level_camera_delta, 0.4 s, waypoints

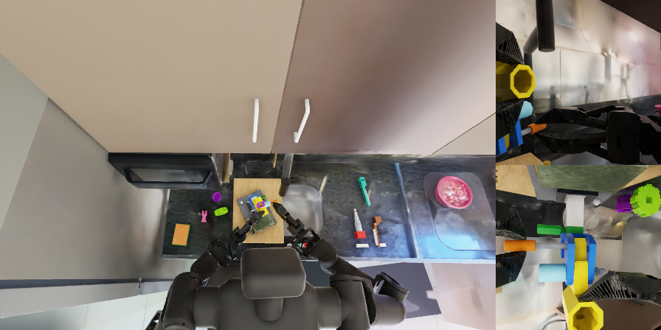R 138 1216 311, -65 -3 76, 0 -100 -3, 15. L 75 1135 252, 72 -2 69, 0 100 2, 40. Camera 1347, 1 92 39, 100 -1 0

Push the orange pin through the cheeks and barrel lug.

R494499497500500500485 L500500500499499500460
